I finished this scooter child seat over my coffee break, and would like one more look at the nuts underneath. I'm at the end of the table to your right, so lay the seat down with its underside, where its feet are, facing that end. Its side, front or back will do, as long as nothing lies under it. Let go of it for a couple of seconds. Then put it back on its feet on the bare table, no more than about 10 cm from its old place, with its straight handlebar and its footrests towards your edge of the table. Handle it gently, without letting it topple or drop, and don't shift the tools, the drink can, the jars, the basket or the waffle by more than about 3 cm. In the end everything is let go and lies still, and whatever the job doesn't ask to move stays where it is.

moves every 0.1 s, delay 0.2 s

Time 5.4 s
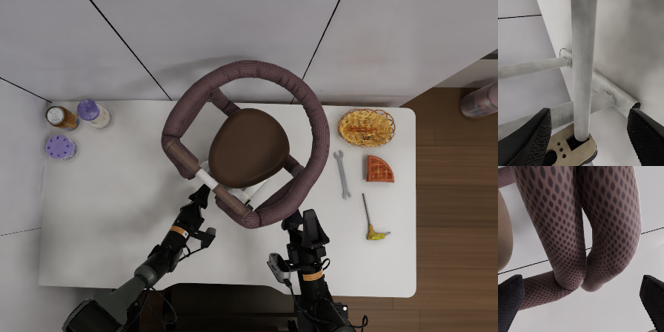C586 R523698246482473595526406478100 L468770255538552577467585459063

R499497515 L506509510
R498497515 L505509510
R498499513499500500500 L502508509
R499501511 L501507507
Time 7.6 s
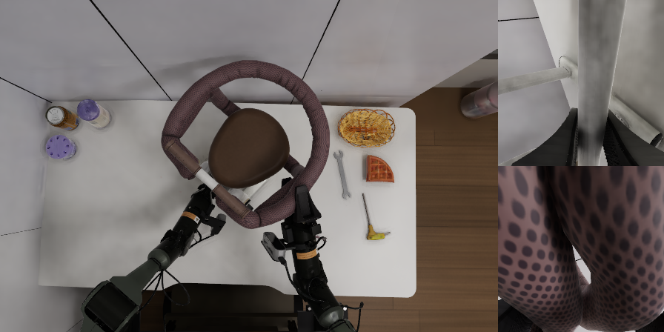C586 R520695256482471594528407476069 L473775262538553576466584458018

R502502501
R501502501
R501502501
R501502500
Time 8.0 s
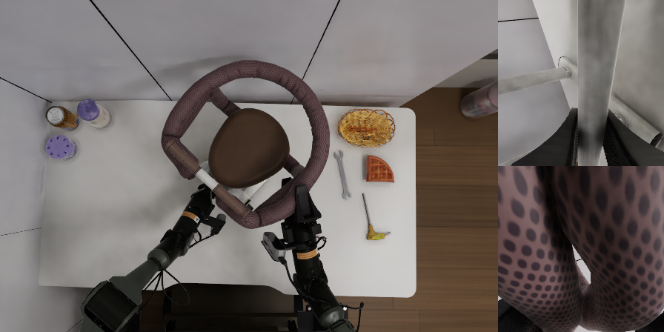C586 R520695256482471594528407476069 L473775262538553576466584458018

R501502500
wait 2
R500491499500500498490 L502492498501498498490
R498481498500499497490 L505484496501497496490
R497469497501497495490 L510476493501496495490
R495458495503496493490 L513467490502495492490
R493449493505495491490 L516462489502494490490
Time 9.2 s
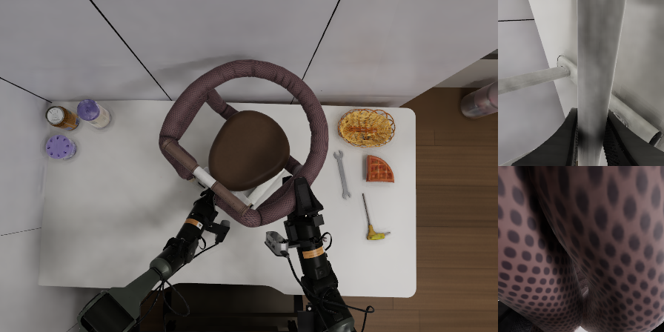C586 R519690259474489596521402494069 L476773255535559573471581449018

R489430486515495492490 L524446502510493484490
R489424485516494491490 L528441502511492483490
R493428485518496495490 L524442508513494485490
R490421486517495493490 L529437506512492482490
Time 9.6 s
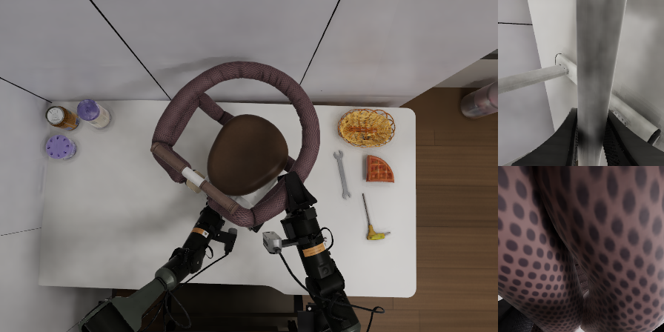C586 R515686260466499594509400503068 L480772248535561571480579442018

R493424486519496497490 L523437511514493484490
R496427485520498500490 L517438516515494486490
R492419486520496498490 L522432514515492483490
R493420486521497499490 L519433516516492484490
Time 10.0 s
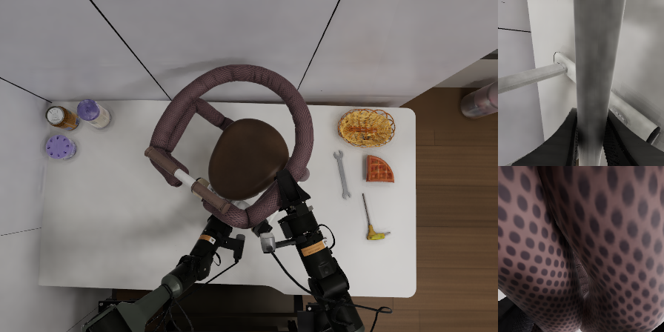C586 R512684260462508592499400508068 L486772244537562569487577437018

R495422485522497502490 L515434519516492486490
R499424483524499505490 L509434524518493489490
R500425484524499506490 L507435527519494490490
R499425484524499506490 L506435527519494490490
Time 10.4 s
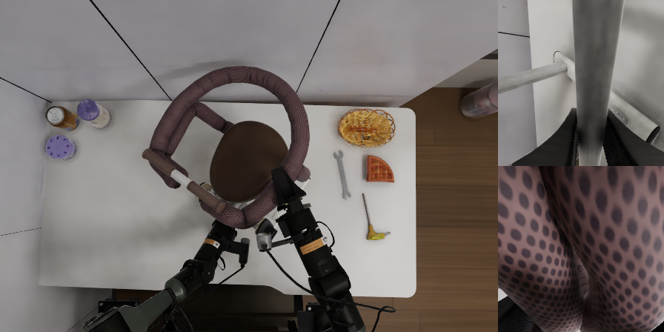C586 R511683261460513591494401512068 L489771241538563568492575435017

R499425484524499506490 L506435527519494489490
R500429485523499506490 L505438525518494490490
R495430488519498502490 L514440515514492486490
R490436495512497497490 L525446502508490482490
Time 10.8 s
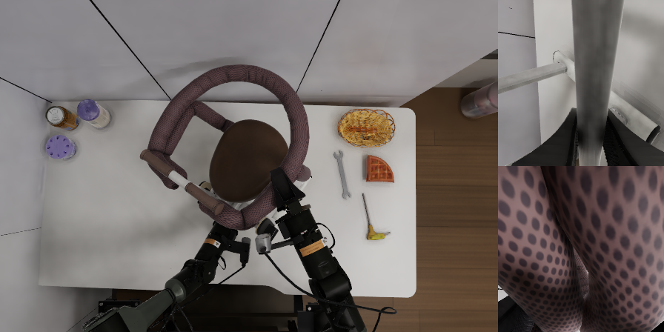C586 R509677259458509590492401506068 L490767243538559571494578438017

R486451502505497494490 L532459490501490479490
R483467509500497492490 L535472482496491478490
R481483515498498492490 L533484481494492479490
R478491517497498491490 L533489484493492479490
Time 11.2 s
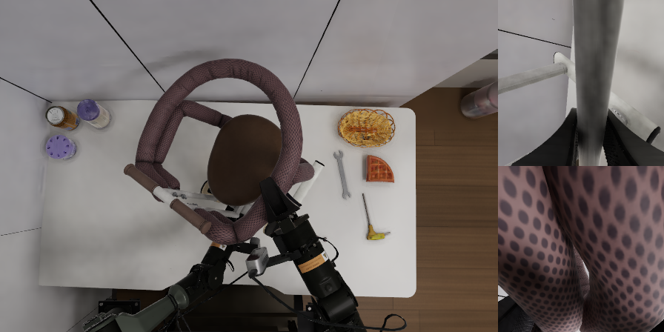C586 R504661256453511588478403500068 L499754243541549576511581442018

R476496516498498490490 L533491489495492479490
R475498515499498490490 L532491492496493479490
R473501513500497490490 L530491496498493479490
R472502512501497490490 L528491500499493480490
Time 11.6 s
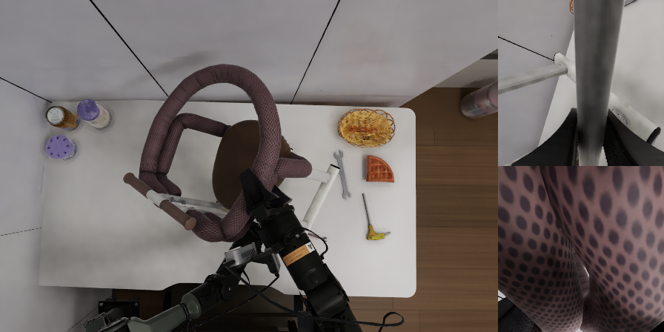C586 R497663259453528584460409507068 L511753236547548574530570435018

R471505512502497489490 L526492504500493480490
R470508512502497489490 L525492506501493480490
R469512512503497490490 L522495509502493481490
R470515512503497490490 L519497511502493482490
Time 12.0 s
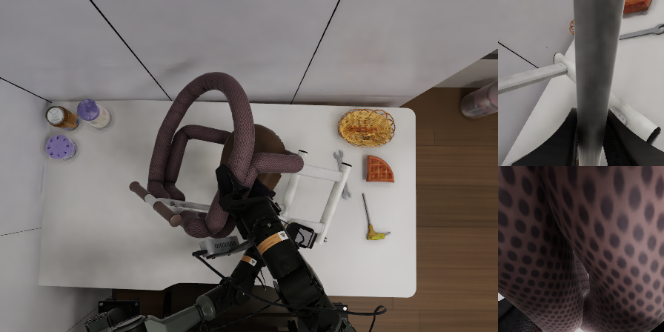C586 R487670261455542579441419509068 L521754235551543574548557434018

R479507511503498496490 L511496510503495488490
R481508512504498497490 L508497512504495489490
R480509513504499496490 L507498514504495489490
R484504513505500498490 L504497515505495490490
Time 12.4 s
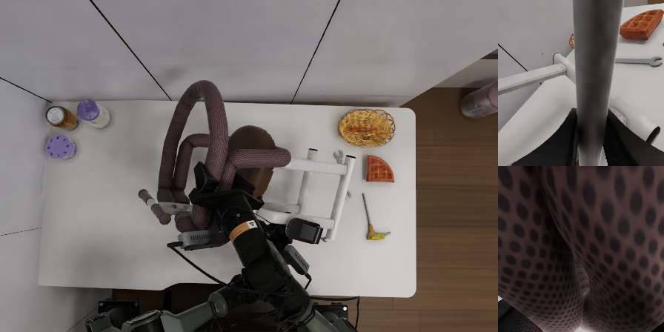C586 R478681263458552575428431508068 L528756235554538575560545434018

R483508515505500497490 L503499516505495490490
R483511517505500497490 L501502518505495490490
R486506516505501499490 L499501517506495492490
R487508517505501499490 L498503518506495492490
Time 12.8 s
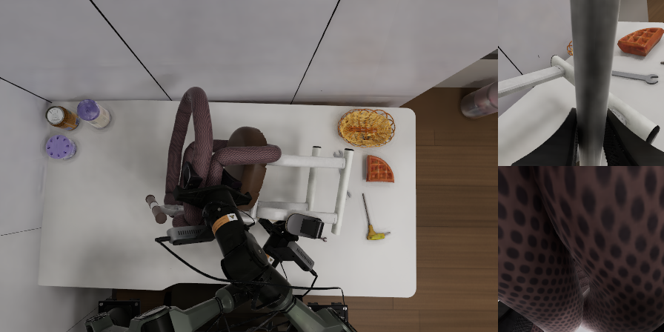C586 R471691265462558572420441506068 L532757237556532576568534435017

R486509517505501498490 L498504518507495492490
R488510517506501498490 L498505518507496493490
R489511516506502499490 L496507516507496494490
R492510515506503500490 L495510513508497495490
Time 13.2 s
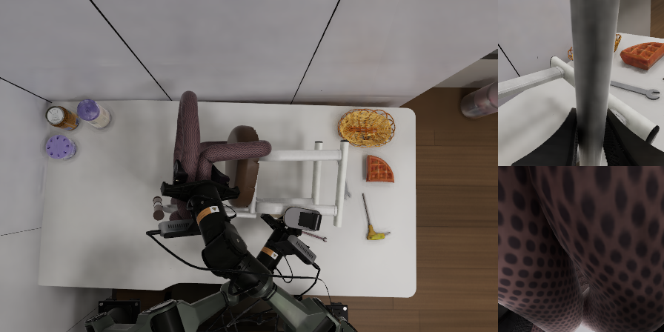C586 R465701267467563570413450503068 L535759241557527578574524437017

R494510515506503501490 L494512512508497497490
R497507514505503503490 L493512510507497498490
R500503514505504504490 L492512508507497500490
R502499513505504504490 L492510507507497501490
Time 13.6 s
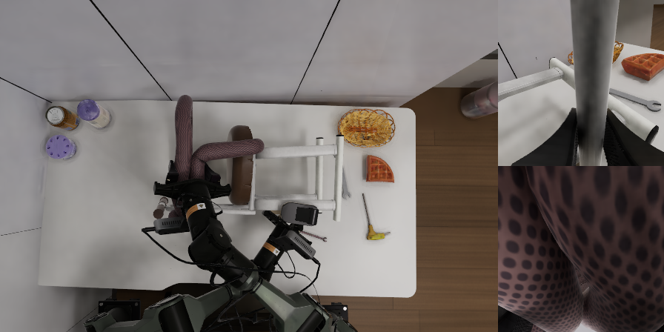C586 R461711267470565570410457501068 L536763243558522579577517438017

R502497512505504505490 L492509507508497501490
R503496513505504505490 L492509506508497501490
R503497513505504505490 L491510506508497502490
R503498513505505505490 L491511505508497502490
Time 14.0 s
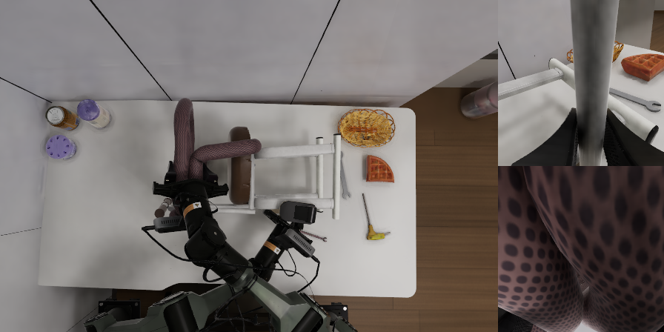C586 R460716267472566570408460501068 L537765243558520579578514439017

R503497513505505505490 L491511505508497502490
R504495513505505505490 L491509505508498502490
R505495513505505506490 L491510504507498503490
R504497513504505506490 L491513503506498503490
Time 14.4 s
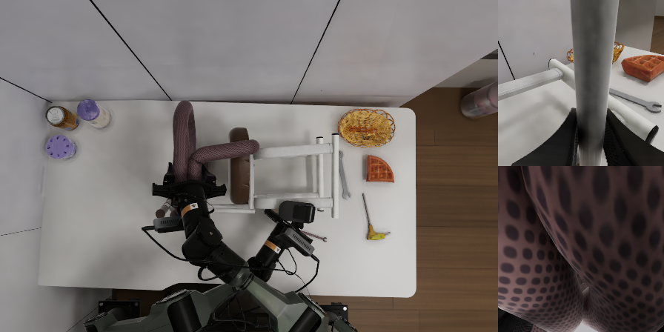C586 R459719267473565571407463500068 L537766244558517580579512440017

R504500513503505505490 L491515502506498503490
R504503513502504505490 L492516501506498503490
R504504513502504504490 L492518500505498503490
R504504513502505504490 L492519499504498504490
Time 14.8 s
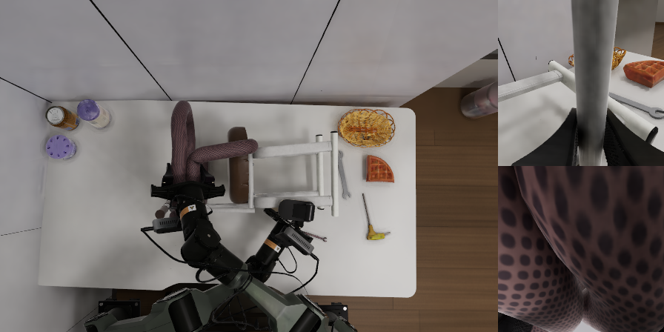C586 R458719267473564572407463499068 L537766245558514580579511440017

R505504512501505504490 L492519498504499505490
R505504512501505504490 L492519498504499506490
R506504513501505504490 L491519497503499506490
R506504513501505504490 L492519497503499506490
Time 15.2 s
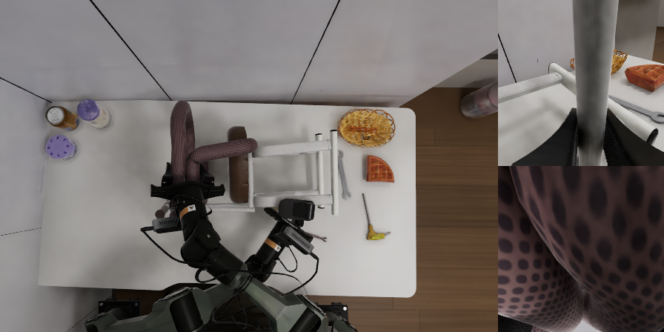C586 R458719267473563573407462499068 L537766246558513581580511441017

R506504512501505504490 L492519498503499506490
R505504511500504504490 L492519498503499506490
R504504509500503503490 L493517497502499506490
R504505507 L495514497501500505490
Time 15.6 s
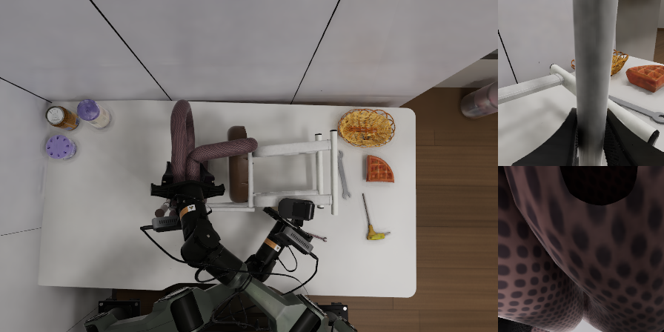C586 R458719268474562574408461500068 L536767246557512581580512442017

R502504503 L498509498501500504490
R501504501 L499506498501500503490
R501504501 L499506498500500503490
R501504501 L498506499
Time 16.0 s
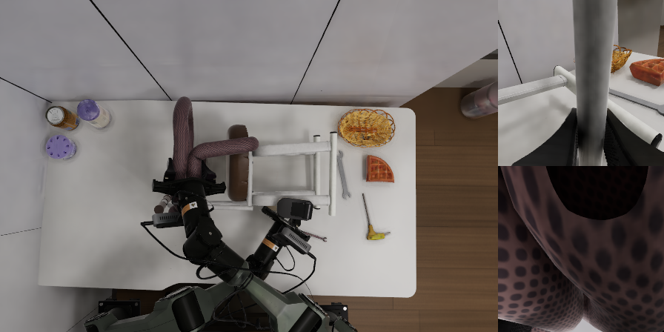C586 R459719270473561575409458502068 L535768246557512582580514442017

R501504501 L498505500
R501504501 L498505500
R501503501 L499505499
R501503501 L499505499
R501503501 L499505499
R501503501 L498505499
R501503501 L498505500
R501503500 L498505500
R501503500 L499505499
R501503500 L499505499
R501502500 L499505500
R501502500 L498505500
R501502500 L498505500
R501502500 L499505499
R501502500 L499505499
R501502500 L499505499
R501502500 L498505500
R501502500500500499533 L499505499500500503540
R501502500499500499533 L499505499500500503540
R500503498499500499526 L500511498496501501535
R498511490495502499507 L504531495488503500515
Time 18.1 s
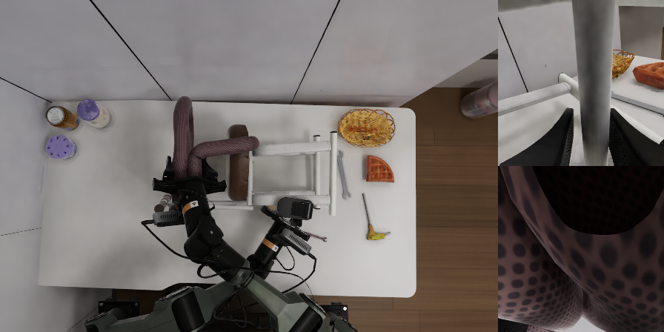C586 R460716273472557577410457498094 L534761247554502584582522447046

R497512489494502499500 L504537494486504501500
R497511490495502499500 L504535494488504502500
R498509493496501499500 L504530495490503503500
R498507496 L502522496493502503500
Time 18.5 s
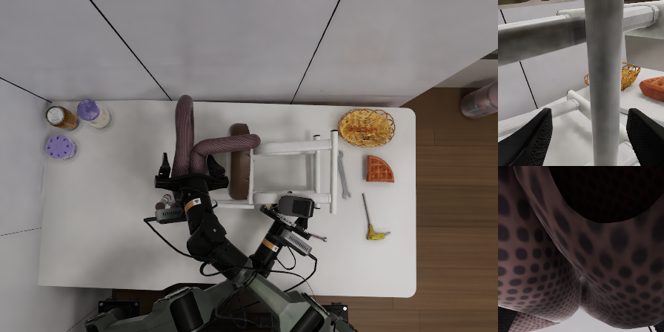C586 R461717272473559577409459500099 L535762247555504583582518445061

R501500492 L497513489496501502500
R503495487 L494505484
R503494488 L496499485
R505491488 L498489485
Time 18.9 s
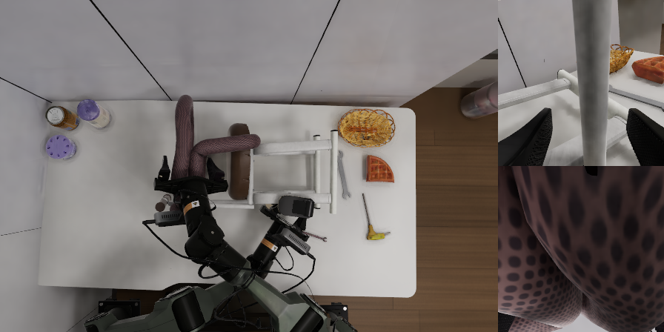C586 R460717270474560575409459502099 L533771244556513582580518443061

R506491490 L498485486502500497500
R507492490 L497485487502500497500
R506493491 L497486488502500497500
R506494492 L498487490
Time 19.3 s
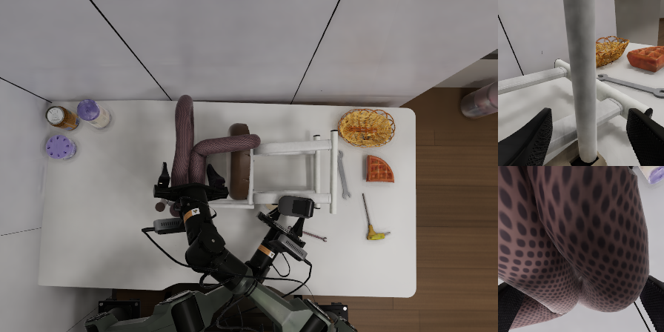C586 R461714266473561575409458502099 L532771240556513581579518442061

R506494493 L498487490
R506494494 L498487490
R506494494 L498487491
R505495496 L499488493
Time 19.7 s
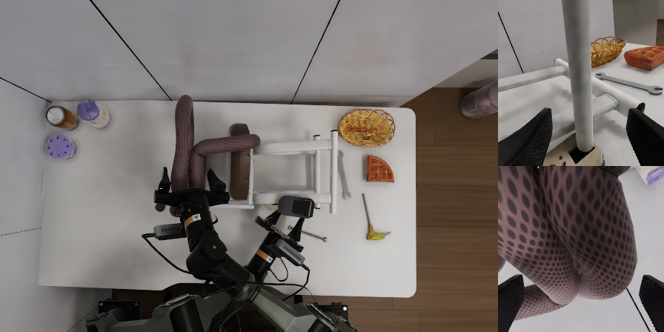C586 R461713263473561575410457502099 L531771237557513581579518442061

R504497498 L500488496
R504499500 L501488498
R504499501 L501488499
R504499501 L501488499
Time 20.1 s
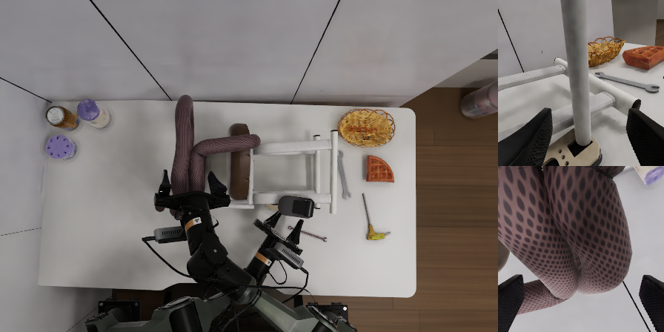C586 R462712262473561575409458502099 L530771236557513581579518442061

R503498501 L501490499
R502499501 L501494499
L501498499
hold
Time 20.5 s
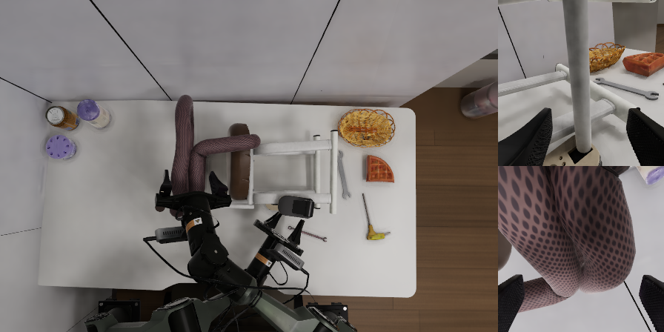C586 R463712262474561575409458502099 L530768236557511582580517442061

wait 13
R498504508497497502500 L502501508500495498500
R497508515494495504500 L505503516500490496500
R497507514495495503500 L504504514500491497500
R495510514495496503500 L502508514500493499500
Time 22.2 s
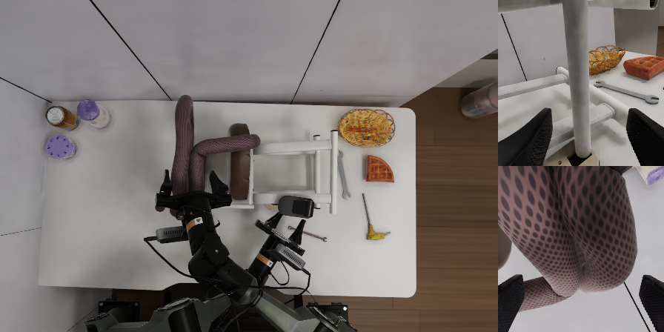C586 R463712264471562573409458500099 L532766238554508584583514446061

R493511513496497503500 L503510513500495500500
R492511512496497503500 L503509514500495499500
R493510512496498502500 L502508515500495500500
R494508509497499502500 L500508513500496500500
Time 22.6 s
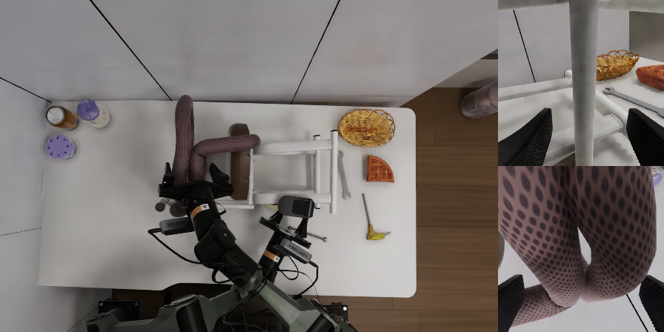C586 R462715268467564569410456498099 L534767241548507588587513452061

R495507507 L500508511
R496508506 L500509510
R495508506 L501509511
R495509506 L502509511
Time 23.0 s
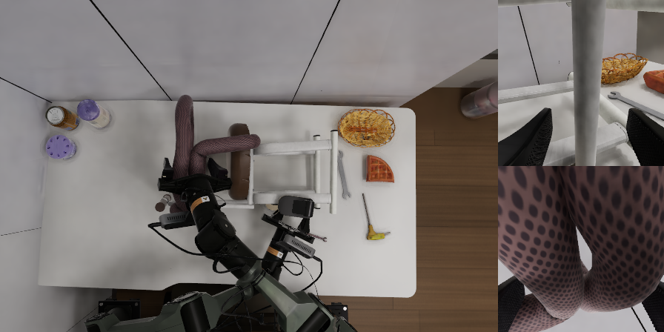C586 R461716270465564568411455497099 L535767244545505589589512455061

R496508505 L501509509
R497505504499500501460 L500509506498500502460
R497503503499500501460 L499509504498500502460
R497502503499500502460 L499509503498500502460
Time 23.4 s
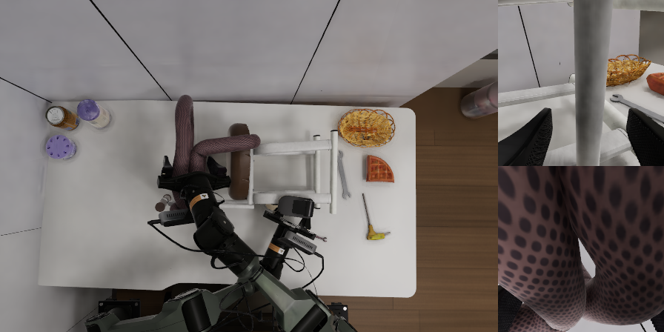C586 R461718271466565568411455498085 L535767246544505590589512455046

R499504502498501501460 L499509503499500501473
R498504502498501501460 L500508502499501501483
R499503502499500501460 L500508502499501501483
R499503501499500501460 L500507502499501501483
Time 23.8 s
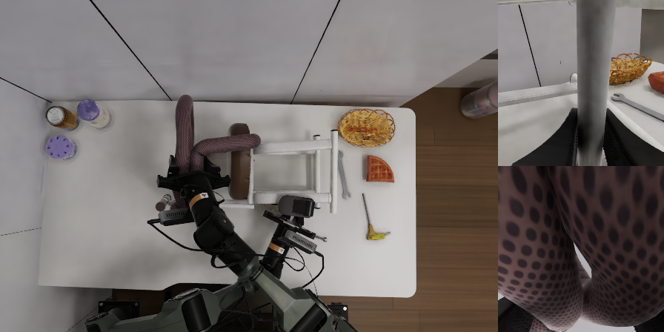C586 R460717271465565568411455498070 L535767247544506590589512456017

R498503501 L501507500
R498503501 L501507500
R498503501 L501507500
R498502500 L501506500
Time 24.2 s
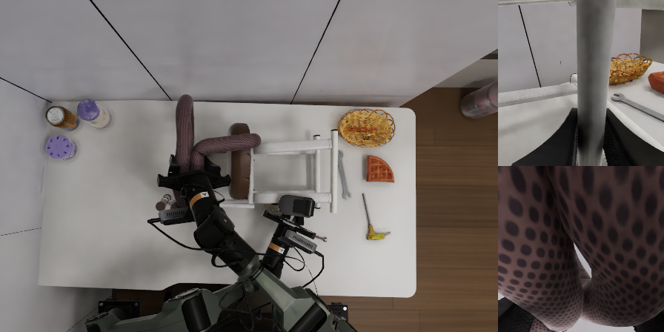C586 R461717272465565568411454498069 L535767247544506590589512456017

R498502500 L501506500
R498502500 L501506500
R498503499 L500506500
R498502499 L500506500
R498502499 L500506499
R499502500 L500506499
R499502500 L500506499
R499502500 L500506499
R499502500 L500506499
L500505499
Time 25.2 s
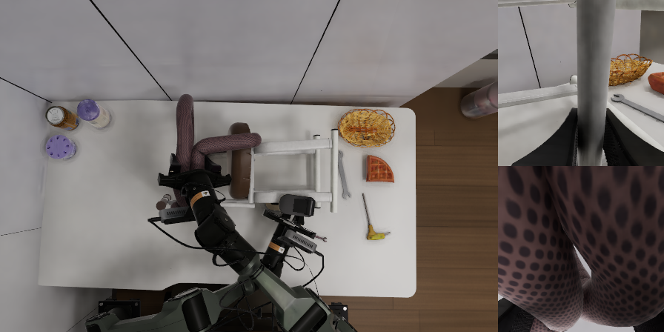C586 R461717272465565568411454499069 L535767247544505590589512455017

R499502500 L500505499
L500505499
L500505499
L500504500
L500504500
L500504499
L500504500
L499504500
L500504499
R504490500500501502490 L499498496499501503490
R509479499500503504490 L499491493499503505490
R515465499500504506490 L499484488499504507490
R519452498500506508490 L498477486500505509490
R523440496501506510490 L497471483502505510490
R527429493502507512490 L496465481504504511490
R525432492503505511490 L497465486507502509490
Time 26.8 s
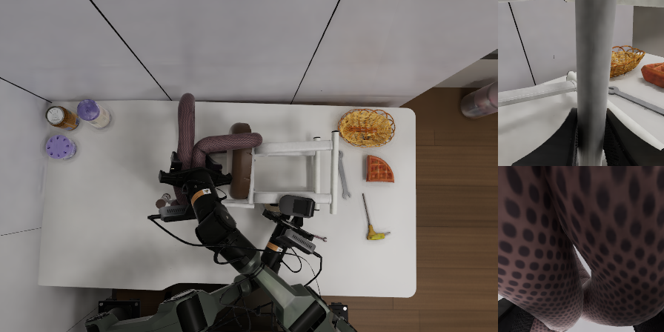C586 R462717273466566567412452503069 L535767244549514586585513449017

R525424489506505512490 L494462490509502510490
R521426490508503511490 L494461496511500508490
R519427490509503510490 L495461499512500507490
R518428491510502510490 L495460503513499505490
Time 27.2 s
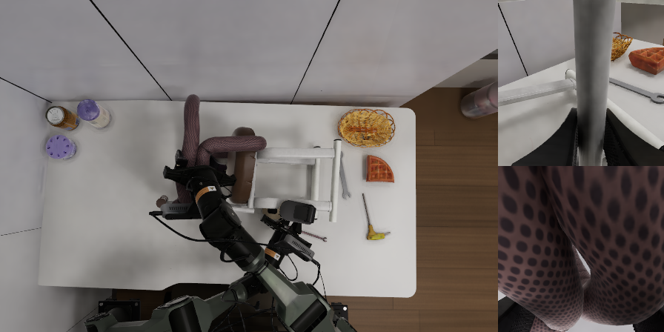C586 R465715273466569565415449510069 L534768239552522582582515444017

R518429492510502509490 L495461504513498505490
R518429492510501509490 L496460504514498505490
R518429492510501509490 L496460504514498504490
R519421490511502512490 L492458502514499507490
